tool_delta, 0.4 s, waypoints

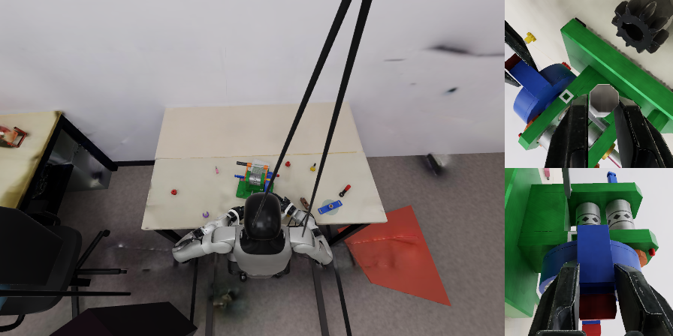R 79 1024 422, -77 0 64, 0 -100 0, 22. L -35 1041 367, 61 53 58, -73 66 16, 16. Camera 1119, -1 87 49, 100 1 0

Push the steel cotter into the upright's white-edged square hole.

R500500500500500500478 L511476511507503499484
